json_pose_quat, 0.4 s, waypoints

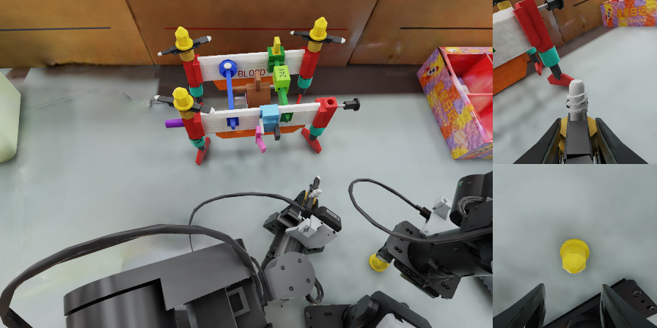R 104 -265 69, -1 3 -100, -69 -72 -2, 47. L 224 -121 74, 86 -49 -17, -52 -81 -28, 28. Camera 80 6 553, 43 -1 -90, -3 -100 0
{"right": {"position": [0.104, -0.265, 0.069], "rotation": [0.013, -0.928, 0.372, 0.012], "gripper": 0.047}, "left": {"position": [0.224, -0.121, 0.074], "rotation": [0.074, 0.701, -0.302, 0.642], "gripper": 0.028}}

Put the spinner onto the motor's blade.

{"right": {"position": [0.107, -0.270, 0.069], "rotation": [0.004, -0.927, 0.375, 0.001], "gripper": 0.048}, "left": {"position": [0.225, -0.118, 0.073], "rotation": [0.070, 0.706, -0.289, 0.643], "gripper": 0.000}}
